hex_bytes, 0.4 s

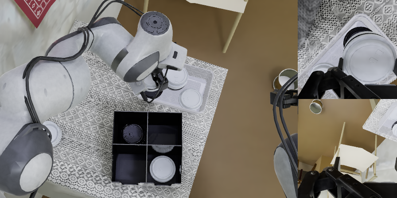R 345 829 294, -2 88 48, -100 2 -8, 88. L 12 1104 444, -1 100 2, -46 -2 89, 79. Camera 1221, 0 95 31, 100 0 0

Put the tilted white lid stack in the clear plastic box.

8008008008008008000007F87F98368078048064D1
